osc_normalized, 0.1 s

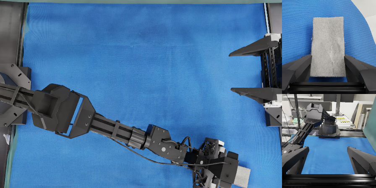R -2 -184 303, -2 100 -1, 100 2 4, 69. L -225 -233 17, -24 -73 -64, -95 30 1, 46. Camera -164 16 811, 21 0 -98, 1 -100 0

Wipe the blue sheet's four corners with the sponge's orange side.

[0.000, 0.000, 0.000, 0.000, 0.000, 0.000, -1.00, 0.045, -0.002, 0.059, -0.012, -0.002, 0.018, -0.01]
